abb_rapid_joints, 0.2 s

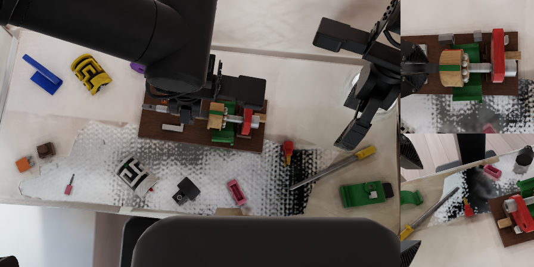R joints -125 -25 158 -105 -90 33 42, 322 -212 130, -42 13 -90, 84 -31 -44, 101. L joints 75 163 52 -110 83 56 -3, 342 77 71, 0 0 -100, -100 5 0, 15. Camera 135 36 855, 21 2 -98, 9 -100 0
T_ROB_R: MoveAbsJ [-125.1,-25.2,158.5,-104.6,-90.2,32.9,42.1], vmax, fine, tool0;
T_ROB_R: g_MoveTo 100.9;
T_ROB_L: MoveAbsJ [75.1,163.1,52.2,-110.4,83.1,55.7,-3.2], vmax, fine, tool0;
T_ROB_L: g_MoveTo 14.5;

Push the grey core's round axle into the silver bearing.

T_ROB_R: g_MoveTo 99.9;
T_ROB_L: MoveAbsJ [75.4,163.9,52.7,-109.7,83.8,55.9,-2.8], vmax, fine, tool0;
T_ROB_L: g_MoveTo 0.0;
